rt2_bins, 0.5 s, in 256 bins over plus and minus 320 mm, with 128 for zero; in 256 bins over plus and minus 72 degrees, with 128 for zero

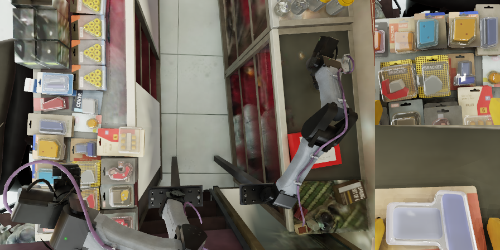R 495 -466 18, 0 -71 -71, -100 -6 6, 92. L 106 497 303, 5 49 -87, 100 -7 2, 92. Camera 273 188 974, 1 -6 -100, -1 -100 6

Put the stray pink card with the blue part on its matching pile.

0 128 128 128 129 128 128 113 128 128 128 128 128 128 1
